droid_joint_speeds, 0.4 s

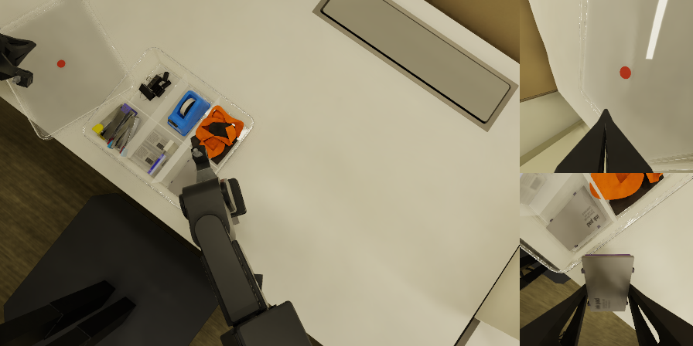R joints -63 37 91 -97 -67 -10 77, 404 -153 90, 0 -3 -100, 80 -59 1, 55. L joints 51 -67 -97 90 2 0 -23, 431 413 52, 70 1 -71, -71 1 -70, 0. Camera 432 -232 832, 10 7 -99, 60 -80 0

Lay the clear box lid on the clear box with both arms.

[-0.01, -0.20, 0.07, -0.08, -0.15, -0.94, -0.02, 0.55, 0.00, 0.00, 0.00, 0.00, 0.00, 0.00, 0.00, 1.00]
